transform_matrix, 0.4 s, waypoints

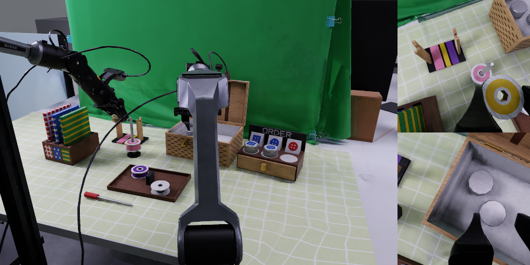R 530 -85 104, 43 17 -89, 37 -93 0, 49. L 412 129 158, 53 -22 -82, -38 -93 0, 50. Camera -370 -413 490, 87 31 -39, 34 -94 0
right matrix: 0.822 0.372 0.432 0.530 0.331 -0.928 0.169 -0.085 0.464 0.004 -0.886 0.104; gripper: 0.049
left matrix: 0.761 -0.379 0.526 0.412 -0.310 -0.925 -0.218 0.129 0.570 0.003 -0.822 0.158; gripper: 0.050

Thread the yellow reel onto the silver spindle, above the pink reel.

right matrix: 0.822 0.367 0.436 0.530 0.328 -0.930 0.165 -0.086 0.466 0.007 -0.885 0.105; gripper: 0.048
left matrix: 0.762 -0.373 0.530 0.414 -0.305 -0.928 -0.215 0.131 0.572 0.002 -0.820 0.161; gripper: 0.008
